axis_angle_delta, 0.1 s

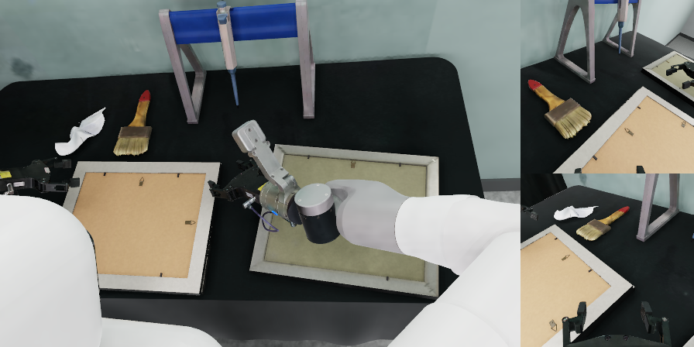R 461 9 92, 52 74 -43, 75 -64 -19, 68. L 459 356 98, 44 -73 -53, -74 -63 25, 68. Camera 11 -208 875, 50 17 -85, 9 -99 -14

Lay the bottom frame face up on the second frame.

right position: -0.2 -1.8 0.3; rotation: -0.49 -0.55 0.68 9.7; gripper: 6.9
left position: -0.1 -2.3 0.6; rotation: 0.43 -0.42 -0.80 10.0; gripper: 6.9
